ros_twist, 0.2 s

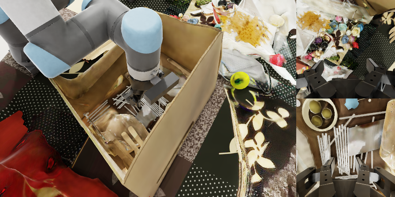R 434 -142 47, -1 0 -100, -12 -99 0, 42. L 330 254 330, 2 -2 -100, -66 -75 0, 85. Camera 638 -353 615, -30 34 -89, 75 66 0

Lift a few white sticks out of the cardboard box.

right_twist: {linear: {x: 0.000, y: 0.000, z: 0.001}, angular: {x: 0.00, y: 0.00, z: 0.00}}
right_gripper: {position: 0.042}
left_twist: {linear: {x: 0.000, y: 0.000, z: 0.000}, angular: {x: 0.00, y: 0.00, z: 0.00}}
left_gripper: {position: 0.085}
